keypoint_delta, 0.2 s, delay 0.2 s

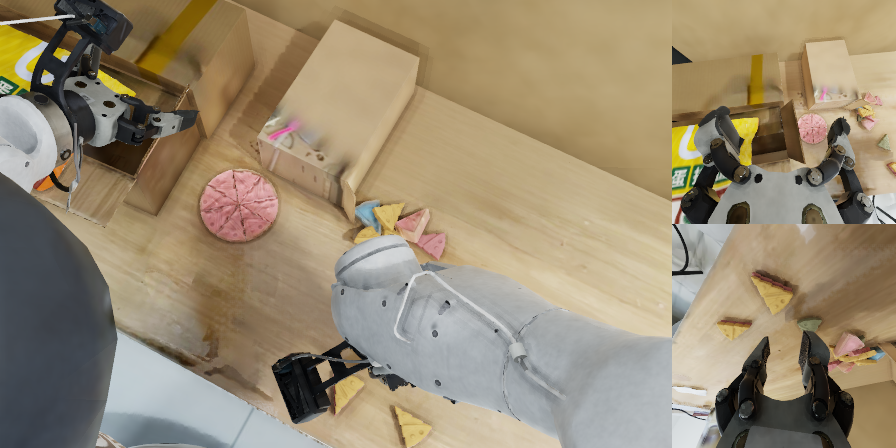R 50 916 199, 0 100 0, -39 0 92, 42. L -207 750 467, 48 56 68, 82 0 -58, 120. Camera 965, 0 93 37, 100 0 0

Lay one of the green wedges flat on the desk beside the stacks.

R490506521493500503508500499
